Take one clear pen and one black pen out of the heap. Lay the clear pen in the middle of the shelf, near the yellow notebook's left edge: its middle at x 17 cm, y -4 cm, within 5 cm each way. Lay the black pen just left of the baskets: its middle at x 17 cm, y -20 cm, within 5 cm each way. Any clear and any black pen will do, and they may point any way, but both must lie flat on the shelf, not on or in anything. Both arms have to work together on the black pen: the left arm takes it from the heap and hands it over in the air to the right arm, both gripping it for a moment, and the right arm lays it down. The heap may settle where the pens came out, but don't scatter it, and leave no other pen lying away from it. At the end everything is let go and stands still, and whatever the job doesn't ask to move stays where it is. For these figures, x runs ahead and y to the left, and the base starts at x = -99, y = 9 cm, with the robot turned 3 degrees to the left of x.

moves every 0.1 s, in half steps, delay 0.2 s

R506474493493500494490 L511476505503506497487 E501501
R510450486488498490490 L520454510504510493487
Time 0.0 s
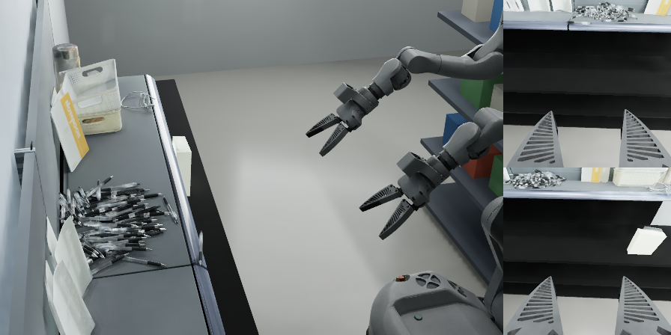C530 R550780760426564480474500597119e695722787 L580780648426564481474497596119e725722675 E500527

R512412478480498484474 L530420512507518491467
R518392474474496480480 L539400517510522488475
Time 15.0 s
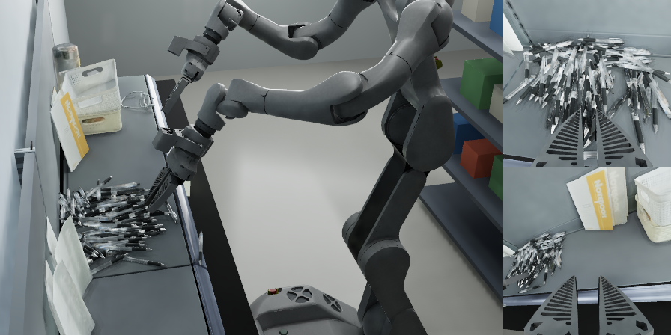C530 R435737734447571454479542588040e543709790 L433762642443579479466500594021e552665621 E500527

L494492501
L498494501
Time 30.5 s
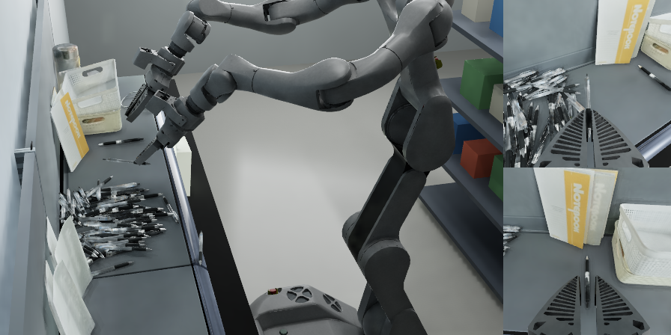C530 R405749747441579483473501596027e525692792 L421751684435575514521500598007e544660630 E500527

L476556585
L489550549
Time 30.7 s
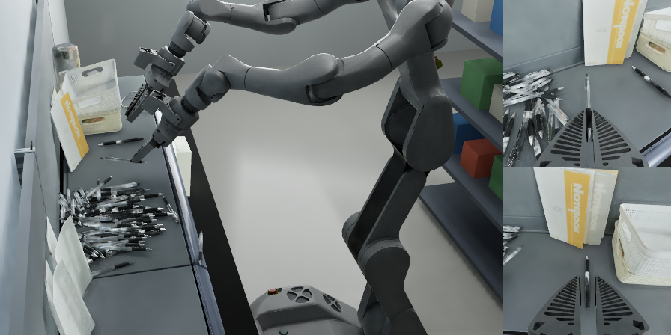C530 R405749747441579483473501596027e525692792 L417757695435575514521500598007e539662642 E500527

L496542516
L498532508
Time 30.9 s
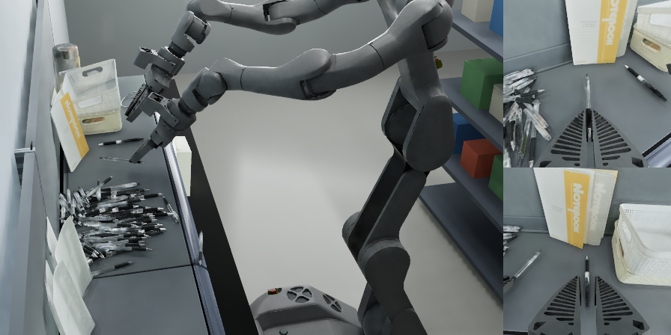C530 R405749747441579483473501596027e525692792 L415762703435574515521500598007e537663651 E500527

L500516502500500500520
L500506502500500500520e503512503
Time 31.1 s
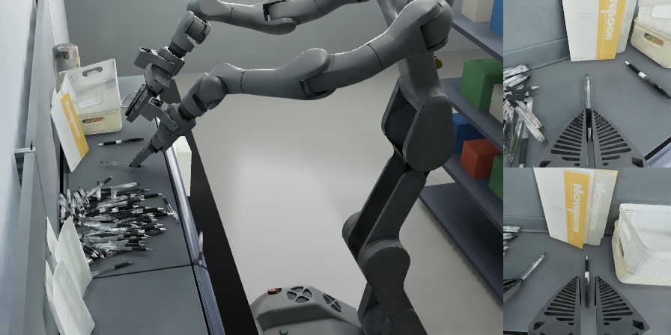C530 R405749747441579483473501596027e525692792 L414766704435574515521500598007e536664654 E500527

L500502502500500500514e504510501
L508512502
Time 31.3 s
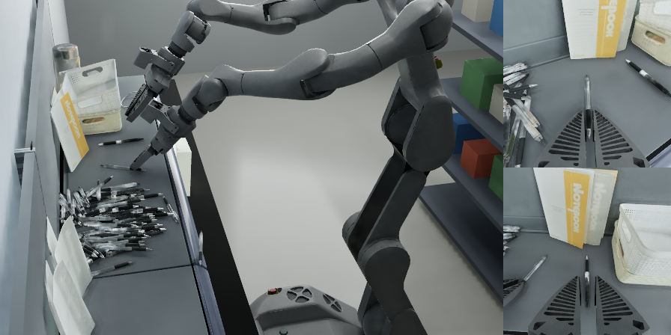C530 R405749747441579483473501596027e525692792 L414766704435574514521500598018e537665655 E500527

L504508501
L502504500
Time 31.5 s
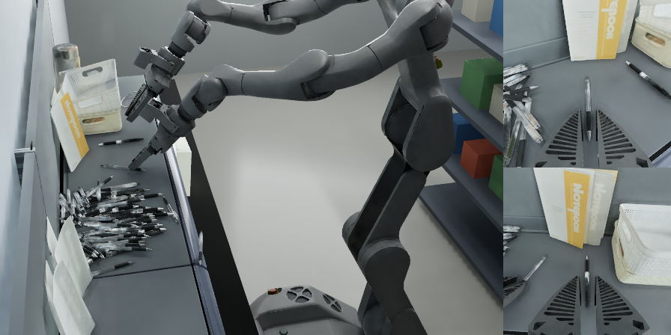C530 R405749747441579483473501596027e525692792 L414766704435574514521499598025e537666655 E500527

hold
hold
